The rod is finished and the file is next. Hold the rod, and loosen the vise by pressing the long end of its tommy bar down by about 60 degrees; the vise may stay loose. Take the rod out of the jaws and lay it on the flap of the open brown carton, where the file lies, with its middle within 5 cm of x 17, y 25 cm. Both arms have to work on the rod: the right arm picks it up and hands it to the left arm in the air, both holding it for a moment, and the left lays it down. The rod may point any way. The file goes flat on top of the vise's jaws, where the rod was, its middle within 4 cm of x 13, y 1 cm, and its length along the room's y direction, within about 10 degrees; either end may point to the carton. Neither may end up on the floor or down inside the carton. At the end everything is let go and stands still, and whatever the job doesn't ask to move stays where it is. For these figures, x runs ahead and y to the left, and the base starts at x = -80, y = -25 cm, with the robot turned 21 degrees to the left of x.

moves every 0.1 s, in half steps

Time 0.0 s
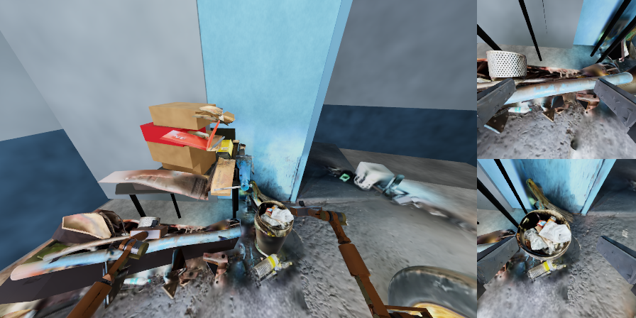C529 R600689410497568573600499506084e611653273 L375701382495568573600502506084e381656244 E500527

R486498499500500504500e496500500
R444480501503498518500e488500501 L504502498
R394466497504498536500e478502497 L504502498
R350452489502496550500e466502496 L504502500
R317432477499494562500e456504494
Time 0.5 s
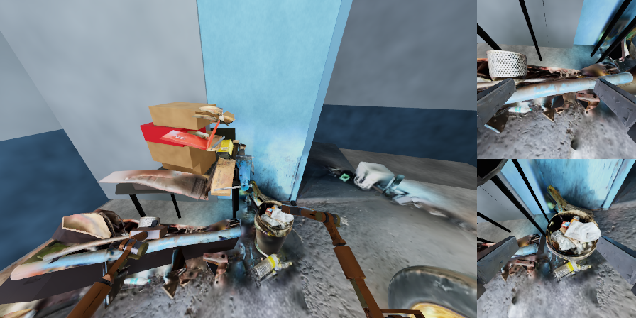C529 R575683407475564573595529507084e606654271 L375701382494568573600502506084e381656244 E500527

R297410464497492572500e450502490
R286388452494488578500e446502489
R291368438490486582500e445500487
R303352424486484581500e445498485
R326342418484480577500e447496487
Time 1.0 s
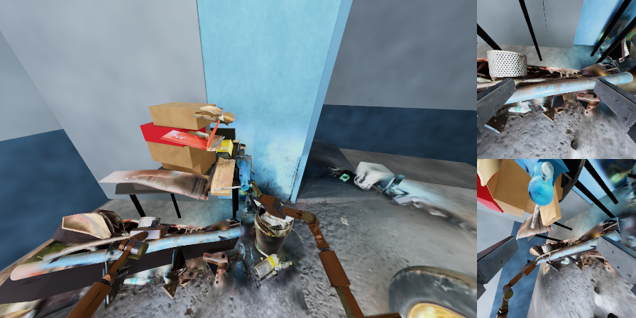C529 R526655393433538564555583509084e593654268 L375701382494568573600502506084e381656244 E500527

R354344415485478571500e451496488
R384354418485478563500e457496488
R415374428486480551500e464496490
R443404445488484537500e472496495
R467442468493492520500e484498499
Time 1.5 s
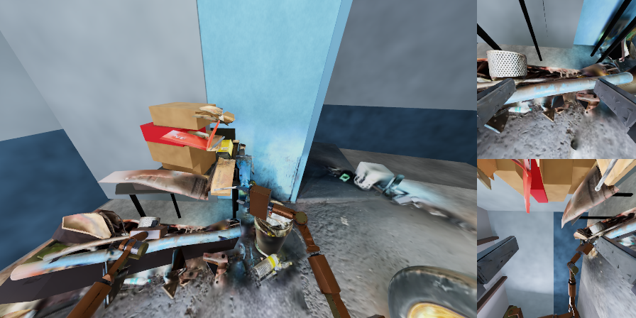C529 R497620372411502546502600499084e582653264 L375701382494568573600502506084e381656244 E500527

R488474489500498508500e496498502
R498490500
R498494500
R498494500
R498492502
R498496500
R500498500
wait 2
L500498498e500500498
L502490494502498504500e498500490
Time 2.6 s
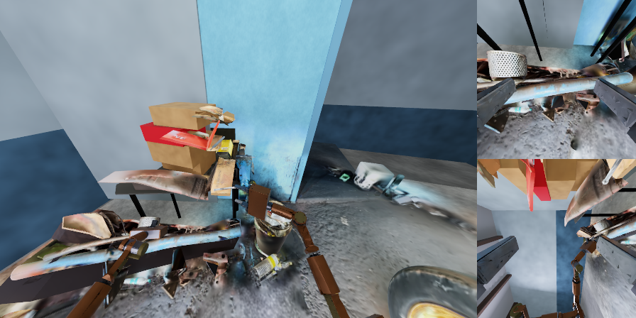C529 R495618371411500546500600500084e581653264 L375700382494568573600502506084e381655243 E500527

L505480488506498508500e497500480
L511470481508498510500e495498470
L515460477509496512500e496498464
L523450473513496513500e496496458
L534438468519496511500e496494452
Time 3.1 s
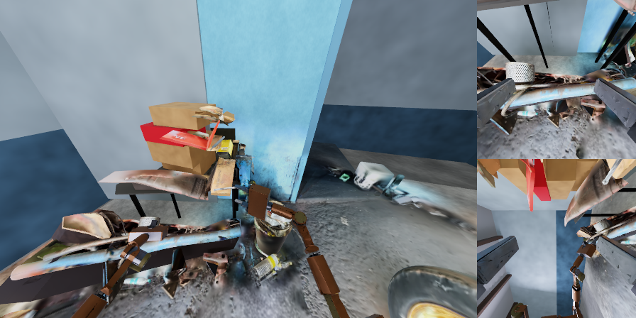C529 R495618371411500546500600500084e581653264 L380689376485559579599511511084e380655235 E500527

L544428464522496509500e495492448
L552418460524498507500e497492448
L558414455526500505500e497490446
L564410453528500501500e497488446
L564406451528500497500e498488450
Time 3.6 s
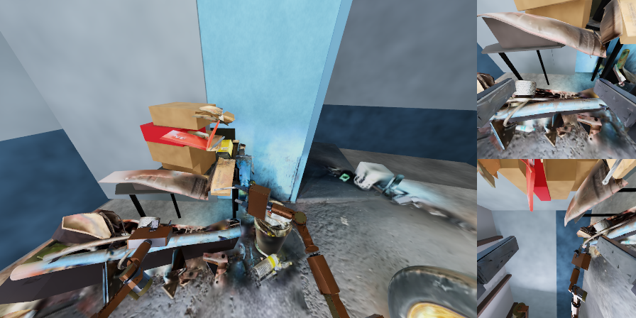C529 R495618371411500546500600500084e581653264 L396665365482536591598511515084e379652221 E500527

L567408447526502495500e498488452
L561414449524504493500e498486456
L550422454522504493500e500488460
L542436460518502493500e502490468
L530454469514502495500e501492478
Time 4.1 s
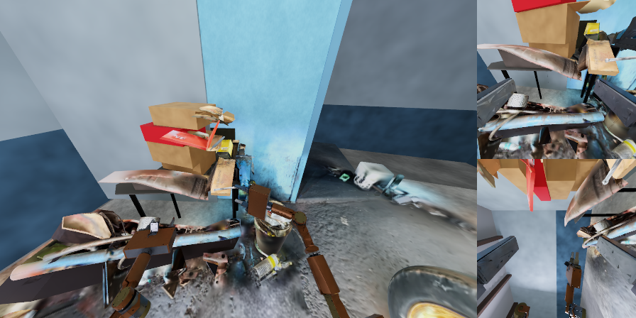C529 R495618371411500546500600500084e581653264 L409645354485519597599502514084e379649212 E500527

L517474483508502496500e499494486
L506490492e500498496
hold
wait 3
B503496502
B506492503
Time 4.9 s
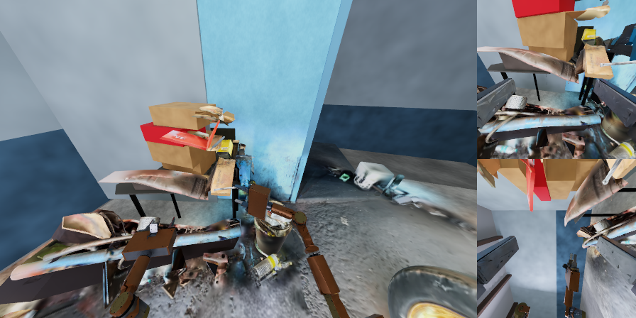C529 R495618371411500546500600500084e581653264 L411642352486515598599500514084e379649210 E500527

B509489504
B512486504
B513485504
B513485504
B513485504
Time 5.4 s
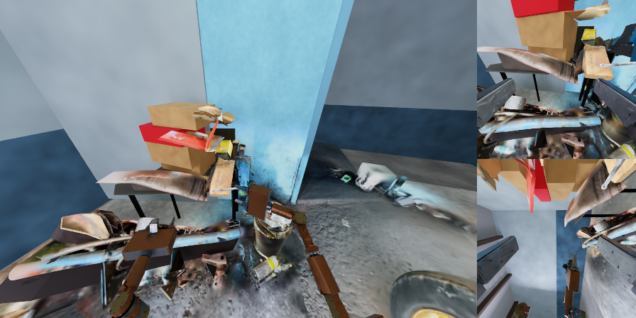C529 R494611368411500546500600500084e579647261 L410635349486515598599500514084e377642207 E500527

B513485504
B513485504
B513485504
B513485504
B513485504
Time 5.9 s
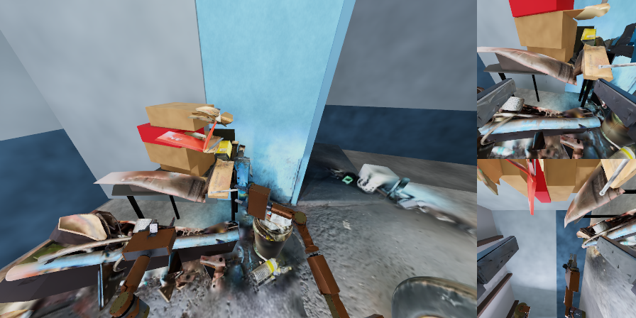C529 R498616367411500546500600500084e584651260 L414640349487515598599500514084e381647206 E500527

B512485504
B512485504
B512485504
B513485504
B513485504
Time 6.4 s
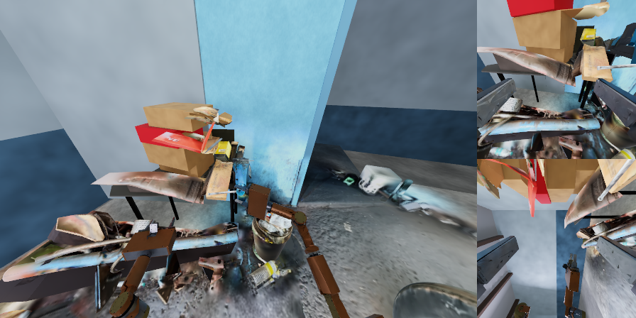C529 R495613372411500545500600500084e582648266 L411637353486515598599500514084e380644211 E500527

B513485504
B513485504
B513486504
B513486504
B513486504
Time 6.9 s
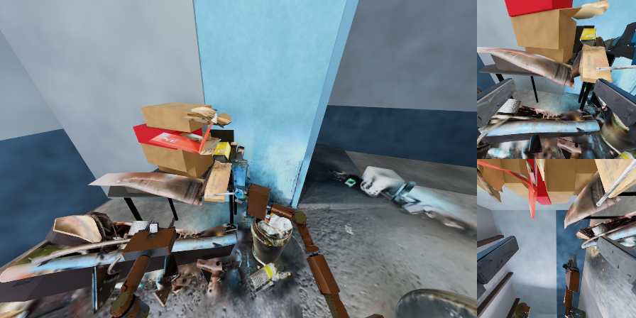C529 R496619370411500546500600500084e582654262 L412643351487515598599500513084e379650209 E500527

B512485504
B512485504
B512485504
B513485504
B513485504
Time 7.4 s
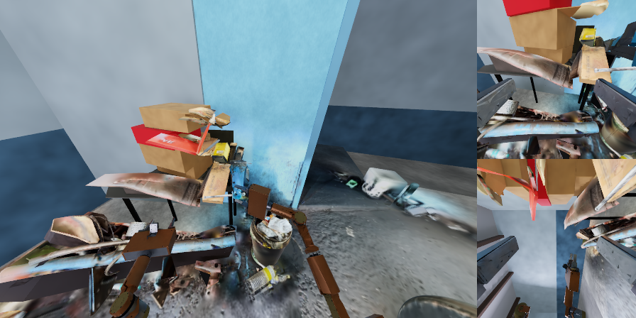C529 R497615371411500546500600500084e582651263 L412640353487515598599500513084e379646211 E500527

B513485504
B513485504
B513485504
B513485504
B513485504
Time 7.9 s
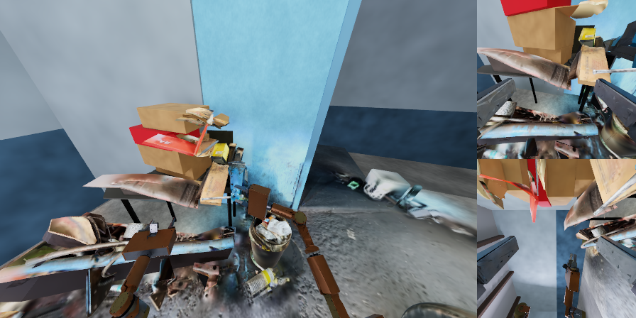C529 R499613371411500546500600500084e584648263 L415637353487515598599500513084e382644211 E500527

B513485504
B512485504
B512485504
B512485504
B513485504
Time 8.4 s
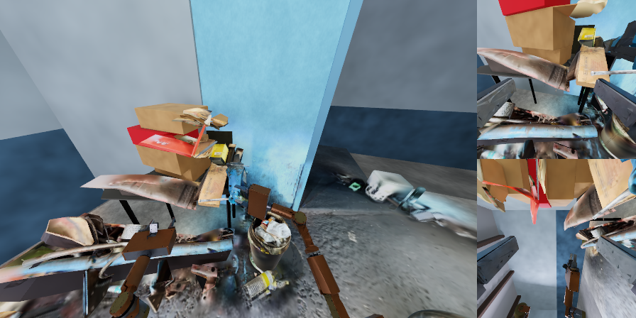C529 R499615372411500546500600500084e584650264 L415639354487515598599500513084e381646212 E500527

B513485504
B513485504
B513485504
B513485504
B513485504
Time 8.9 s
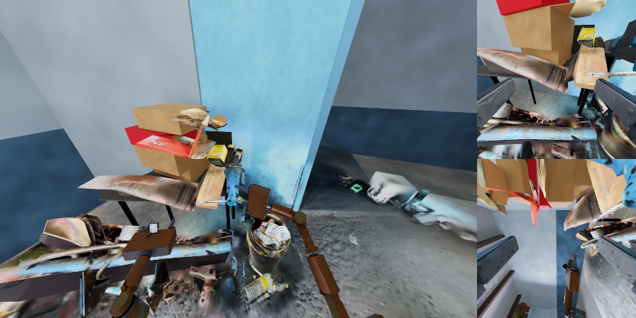C529 R498617371411500546500600500084e583653264 L413641353487515598599500514084e381648210 E500527

B512485504
B512485504
B512485504
B513485504
B513485504
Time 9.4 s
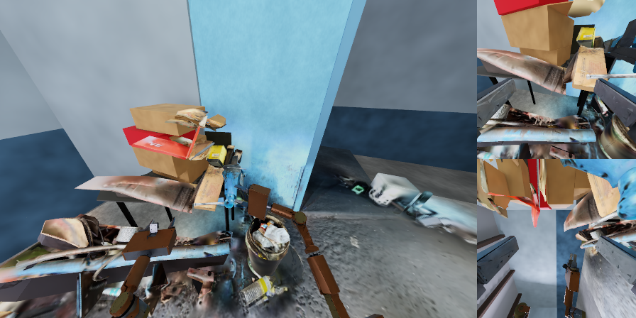C529 R498616372411500546500600500084e583652265 L414641354487515598599500513084e380647212 E500527

B513485504
B513485504
B513485504
B513485504
B512485504
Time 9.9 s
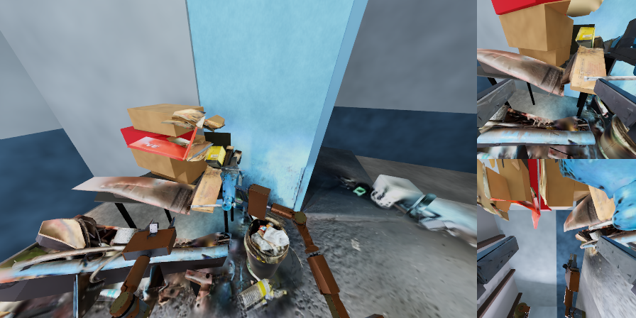C529 R494616372412500547500600500084e579652264 L410640354487515598599500513084e376647212 E500527

B512485504
B512485504
B513485504
B513485504
B513485504
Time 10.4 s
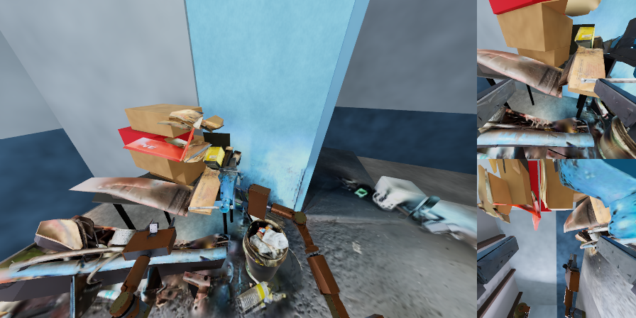C529 R493618373411500545500600500084e580654266 L409643353486515598599500515084e378650211 E500527

B513485504
B513485504
B512485504
B512485504
B512485504
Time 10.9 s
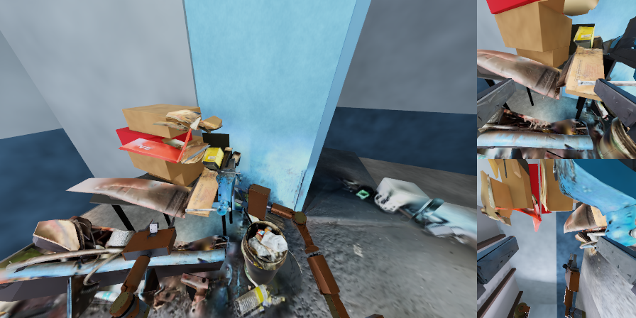C529 R498617369412500547500600500084e582653261 L414642352488515598599500512084e379649210 E500527

B513485504
B513485504
B513485504
B513485504
B513485504
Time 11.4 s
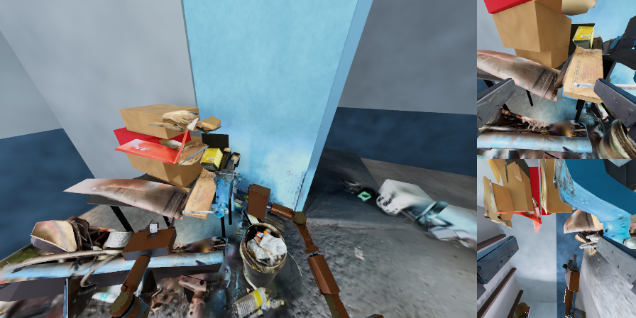C529 R497616367411500546500600500084e583652260 L413641349487515598599500513084e380648207 E500527

B512485504
B512485504
B512485504
B513485504
B513485504
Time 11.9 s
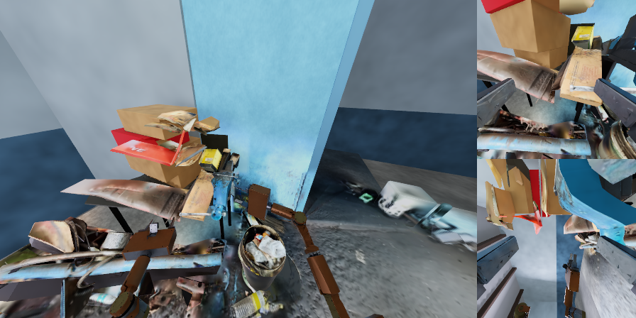C529 R500613372412500547500600500084e584649264 L415637354487515598599500513084e381644212 E500527

B513485504
B513485504
B512485504
B512485504
B512485504
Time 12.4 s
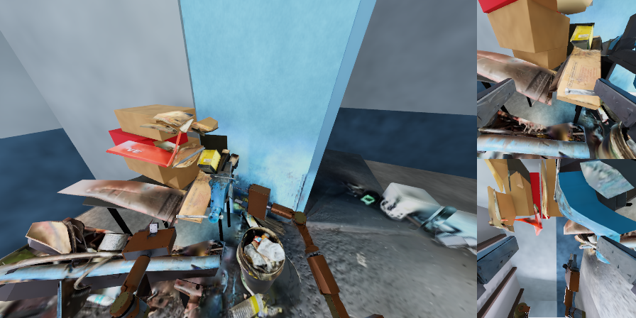C529 R498618371411500545500600500084e584653264 L414642351486515598599500514084e382649209 E500527

B513485504
B513485504
B513485504
B513485504
B512485504
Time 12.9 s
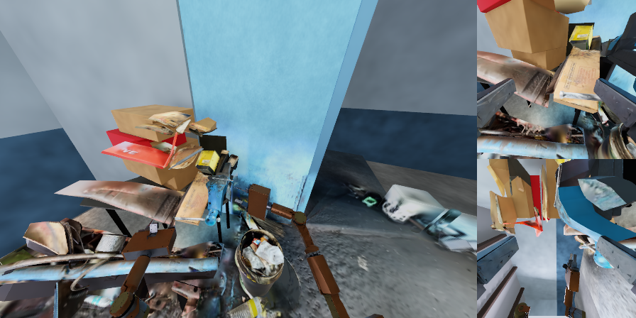C529 R498615371411500546500600500084e584650264 L414639352486515598599500514084e382646210 E500527

B512485504
B512485504
B513485504
B513485504
B513485504
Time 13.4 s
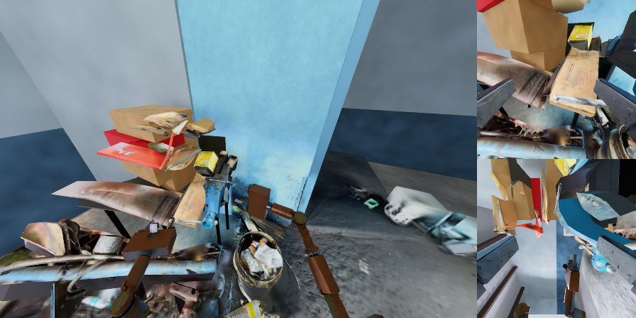C529 R497614371411500546500600500084e582650264 L413638353487515598599500513084e380645211 E500527

B513485504
B512485504
B512485504
B512485504
B513485504
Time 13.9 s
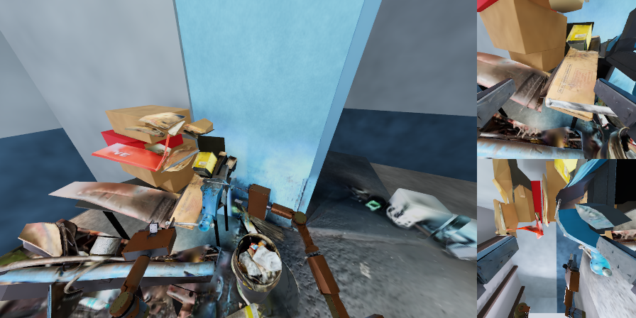C529 R499616373411500546500600500084e584651266 L415640355487515598599500513084e381647213 E500527

B513485504
B513485504
B513485504
B512485504
B512485504
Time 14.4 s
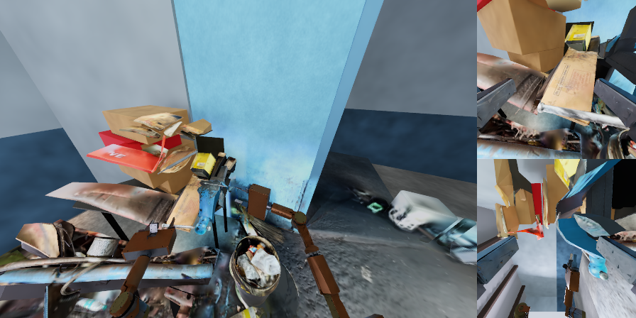C529 R497617369411500546500600500084e582652262 L412641351487515598599500513084e379648209 E500527

B512485504
B509489503
B506493502
B503496501
hold
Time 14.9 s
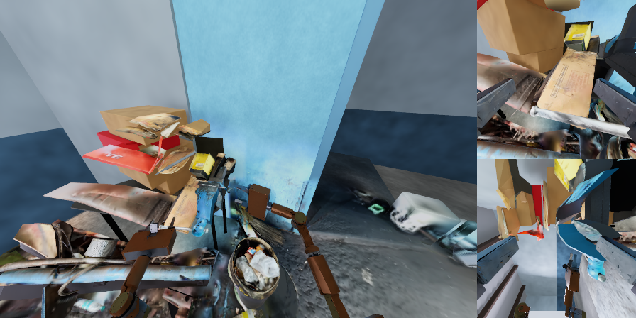C528 R498615374411500546500600500084e584650267 L414639355487515598599500514084e381646213 E500527

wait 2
R496500502500498500494 L500502502498500500494
R494500504500498500494 L500504502498500500494
R488502509500500502488e533504526 L500506502500500500488e473500517
R481504513500500504488e541504532 L500508504498502500488e467500521
R479504515500498504488 L500508504498502500488
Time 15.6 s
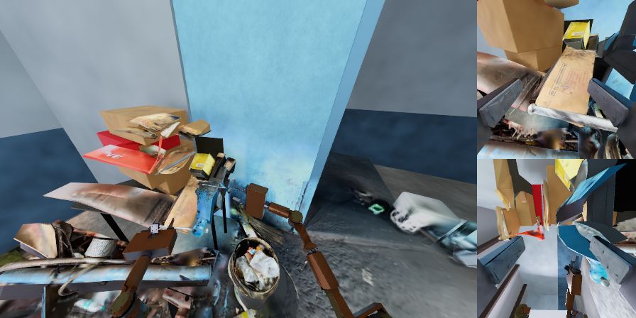C528 R495615377411498545498600500066e589650272 L415640355488517598599500512067e378646216 E500527

R481502517500498504488 L500510504498500500488
R479502515500500504488e515498527 L500510504498502500488e481500515
R477502515500500504488e521498529 L500510504498502500488e475500517
R477504513502498502488 L500510504498502500488
R479502513502498504488 L500510504498502500488
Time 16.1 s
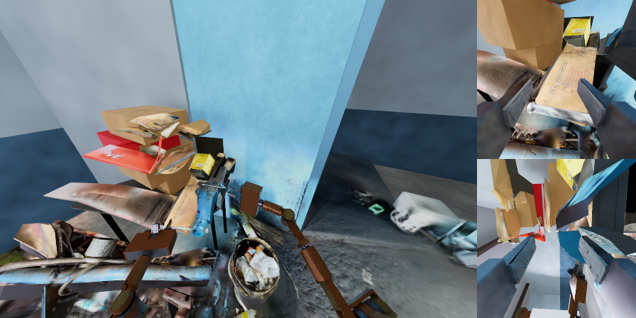C528 R489616380410495544494600500043e590650278 L414643356489518598599500512044e374646218 E500527

R488500509500498504488 L500506504498500500488
R488500507500500502488e519498523 L500506504498500500488
R486502509500500502490e523498527 L500508504498502500488
R486502507500498502495 L500506502498502500488
R488500507 L500506502498500500488
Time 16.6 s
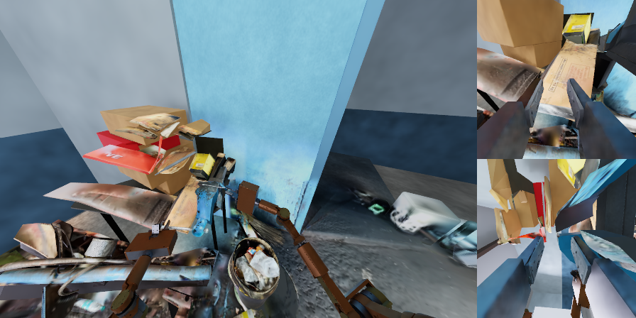C528 R486616383410493543492600500027e591649282 L414644357489520597599499511022e373646219 E500527

R488500507 L500506502500500500488
R488500507e509496518 L500504502500500500490e488500509
R490500506e515496521 L500504502498500500492e487500511
R494500502 L500504502498500502494
R494500504 L500504502500500502495
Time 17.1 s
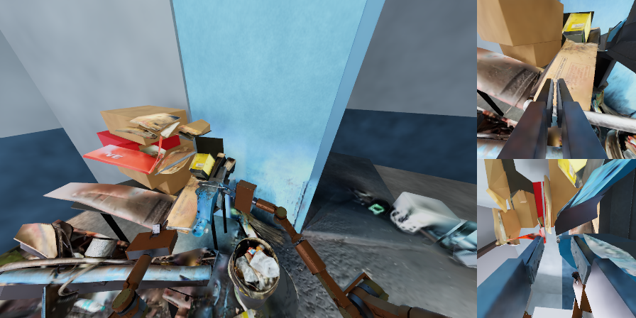C528 R483616384410492544492600500027e592648285 L414645358490520597599500511001e372646220 E500527

R492500504
R492500504 L500504502498502500500
R494498504e513498517 L500504502
R494498504e517496519
R492500504 L500504502500500500504
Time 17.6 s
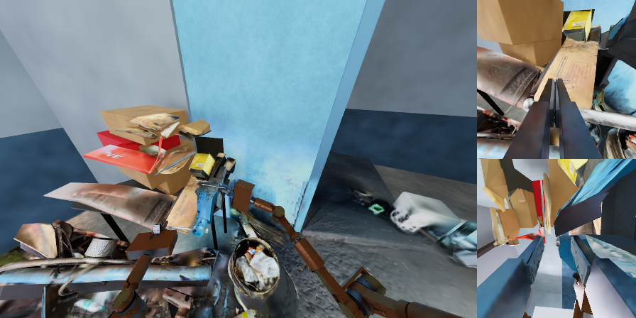C528 R481615385410492543492600500027e593647288 L414646358490521597599500510000e371646220 E500527

R494500502
R494500502
R494500504 L500502500
R494500504e509496514 L500504502
R494500504e511496517 L500504502
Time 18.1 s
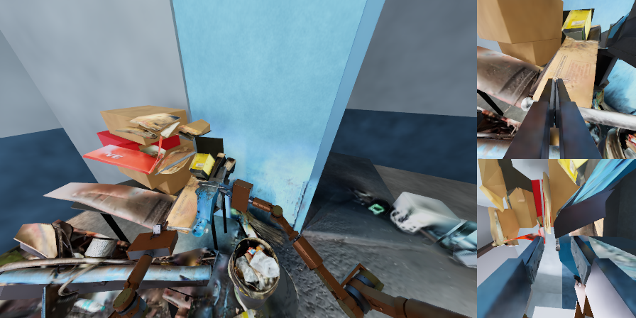C528 R479615385410492543492600500027e593647290 L414647358490521597599500510000e371646221 E500527

R492500502 L500502500498500500500
R494500502
R496500502 L500502502
R498500502500500500494
R500500500500500500494
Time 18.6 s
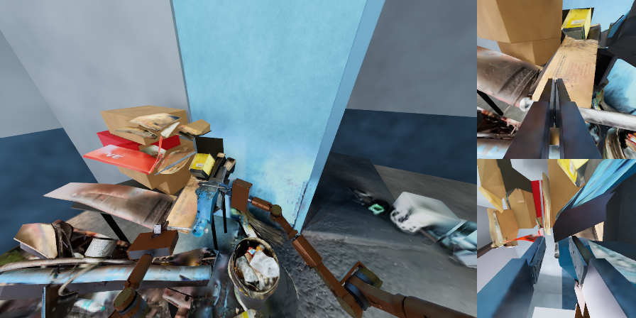C528 R478616386410493543492600500023e593646291 L414647358490521597600500510000e371646221 E500527

R500500500500500500488
R500500500500500500488
R500500500500500500492
R500500500500500500493
R500500500500500500495
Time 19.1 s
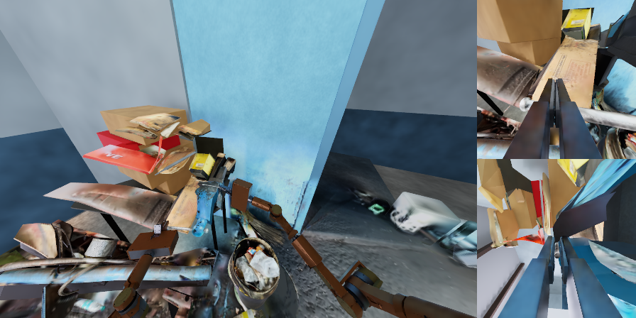C528 R478615386410493543492600500004e593646291 L414647358490522597600500510000e371646221 E500527

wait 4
R500500500500500500504
hold
hold
hold
L500504498
L502508498
L502516500500502500500
L504522500
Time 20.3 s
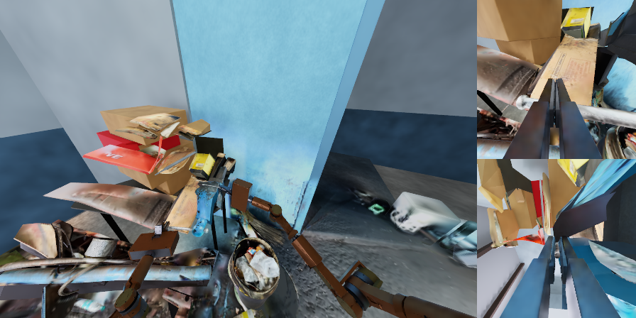C528 R478615386410493543492600500003e593646291 L415649359491521597600500509000e371646221 E500527

L504524498498504500500
Re514498509 L502526498
Re516498511 L502528500498502498500
L504526500498504500500
L506526498
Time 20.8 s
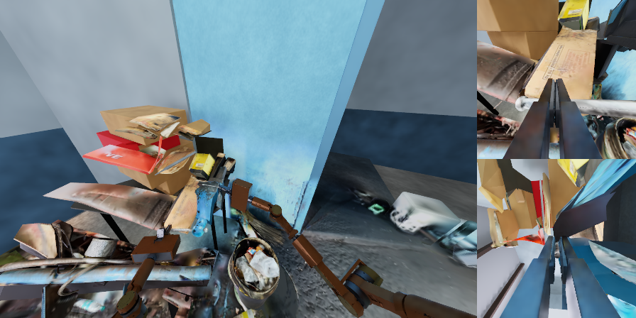C528 R478615386410493543492600500003e594646292 L416656359494523597600499506000e369645221 E500527

L506526498
L508526498498502500500
L508526498
L508524498498502500500
L510524498498504500500
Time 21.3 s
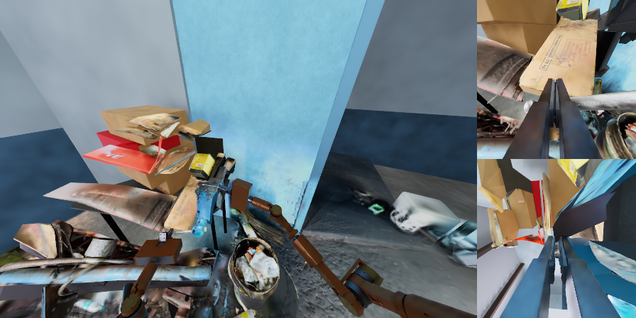C528 R478615386410493543492600500003e595646293 L417663358496524597600500505000e369645221 E500527

Re512498509 L512524499
Re512498509 L512524499498502500500
L512524499
L514524499498504500500
L516522497
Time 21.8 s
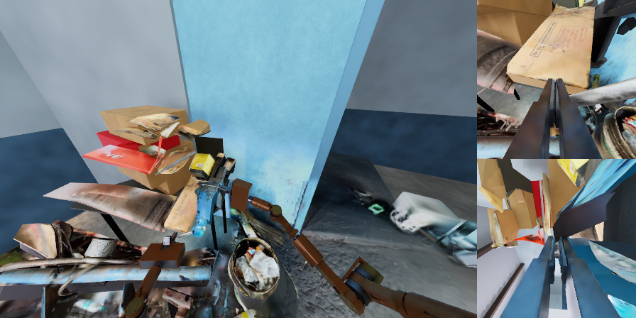C528 R478615386410493543492600500003e596646293 L420670358498526597600500502000e370645221 E500527

L514522497
L516522499498502500500
L516520499
L518520497498504500500
L518520497
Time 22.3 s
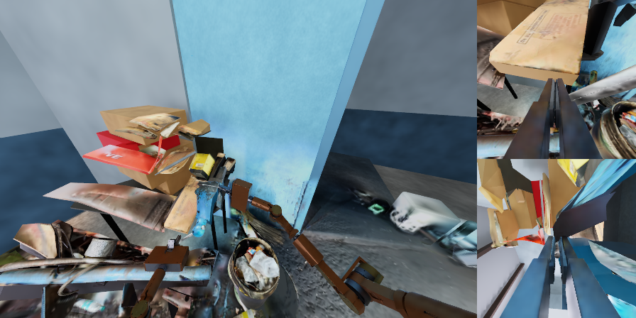C528 R478615386410493543492600500003e596646294 L425676357500527596600500500000e371646222 E500527

L518520497498502500500
L520518499
L522518497498502500500
L522516497498504500500
Re510498506 L520516497
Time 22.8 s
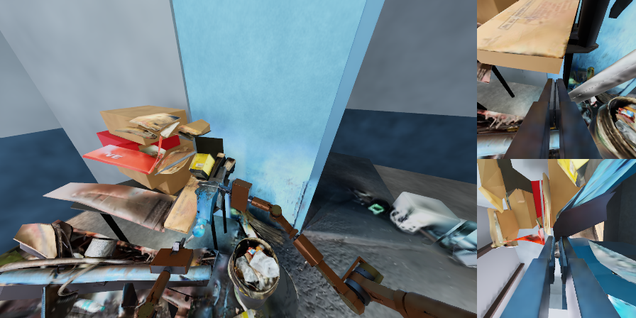C528 R478615386410493543492600500003e596646294 L430681356502529596600500498000e374647224 E500527

Re510498508 L522516497498502500500
L522514497
L522514497498502500500
L522514497498504500500e499502514
L520512497e497502516
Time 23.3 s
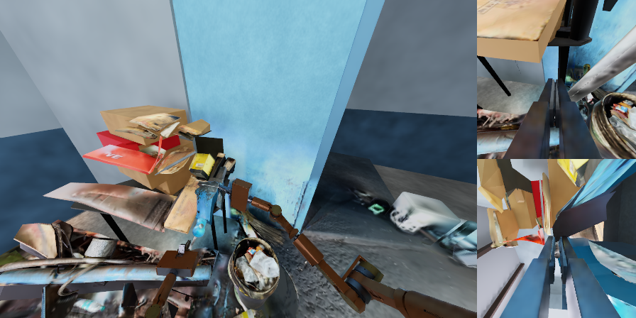C528 R478616386410493543492600500003e597646294 L436684355504531595600499496000e376648225 E500527

R500496500 L512504497
R500490500 L502500494498502500500
R500482500 L490494492
R500478500 L482490489
R508480498500496500500 L478490489
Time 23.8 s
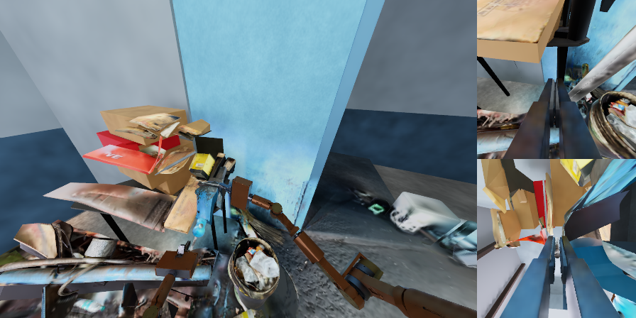C528 R478612386410493543492600499003e598645296 L436683354506531595600499494000e374647225 E500527

R514484499500494500500 L478490489
R520490499502492498500 L480486489500498504528
R522492497502488498500 L482484491500496506528
R526494497500488498500 L488480495500496510512
R526494497500490498500 L490478498499496512500e502500500
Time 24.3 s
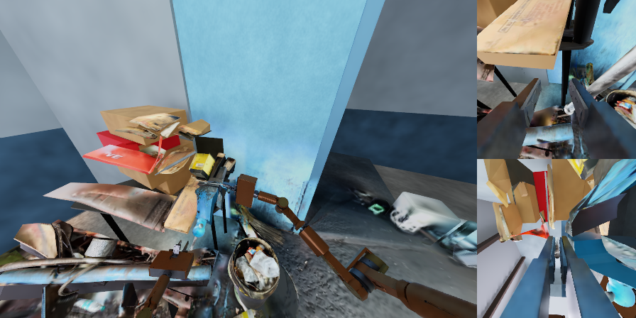C528 R484609385406494534493600499003e604643301 L431679352502532595600506496029e373646222 E500527

R526494497500488498500 L490476500501496512500e502502502
R526492497500488500500 L490476500501496514500
R526492497502488500500 L490476498499494514500
R524494497502488498500 L490474500499494512500
R524494497500490498500 L492476500501496512500
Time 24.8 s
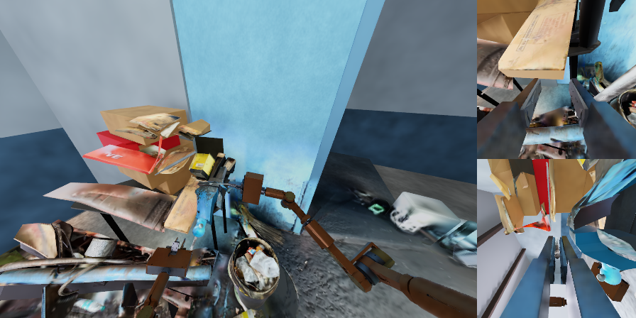C528 R491607384403494523494600499003e610641305 L429672352494531595598518500029e375647221 E500527

R526494499500490498500 L490476500501496514500
R526494497500488498500 L490476498499494514500
R526492497500488498500 L490474498499494512500e501504512
R526494497502490498500 L492474500501496512500e495504518
R526494497502490498500 L492474502501496514500
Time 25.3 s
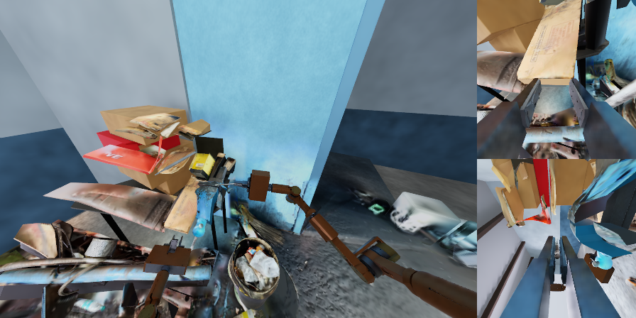C528 R498606383401496512496600499003e615638309 L426666351486529594595531505029e377647223 E500527

R526494497500488498500 L490476500499494514500
R526492499500488498500 L490476498499496514500
R526492499500488498500 L492474500501496514500e499504516
R526494497500488498500 L492474500501494512500e499504520
R526494497502490500500 L494474500501496512500
